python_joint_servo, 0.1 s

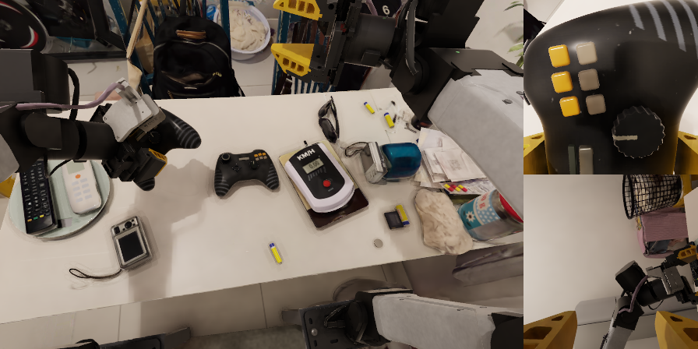R joints -5 83 69 -1 -72 83, 373 -102 365, 38 92 -7, -14 -2 -99, 50. L joints -4 88 61 -34 32 50, 356 123 153, 39 -55 -74, -86 -49 -9, 70. Camera 56 -7 578, 44 -14 -88, -15 -98 8
right.servo_j([-0.089, 1.447, 1.208, -0.021, -1.252, 1.451])
right.gripper.move(0.050)
left.servo_j([-0.061, 1.531, 1.064, -0.593, 0.555, 0.880])
left.gripper.move(0.070)

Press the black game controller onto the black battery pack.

right.servo_j([-0.089, 1.446, 1.208, -0.021, -1.252, 1.451])
left.servo_j([-0.083, 1.645, 1.172, -0.731, 0.467, 1.099])
left.gripper.move(0.030)
